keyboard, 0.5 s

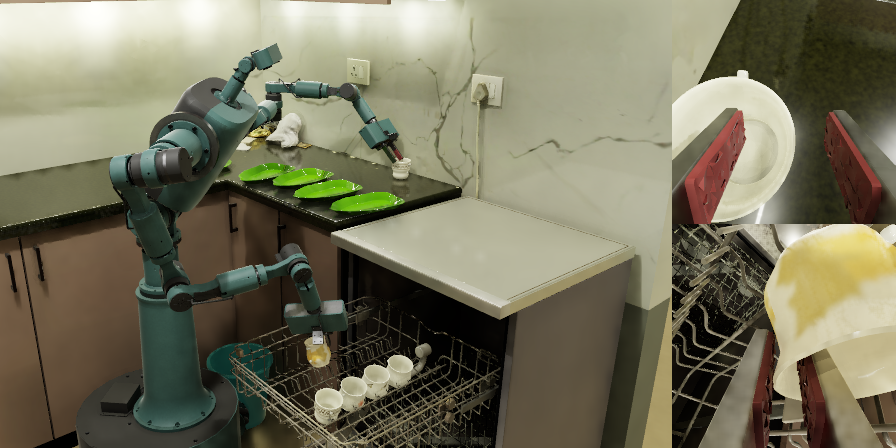R -30 923 1602, 19 90 39, -98 15 13, 9. L 212 593 2304, 55 74 -39, -58 0 -81, 35. Camera 671, 0 34 94, 100 0 0

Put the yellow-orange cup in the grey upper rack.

R> a7 r35 s3 k1 z20 L> d4 f19 s5 x35
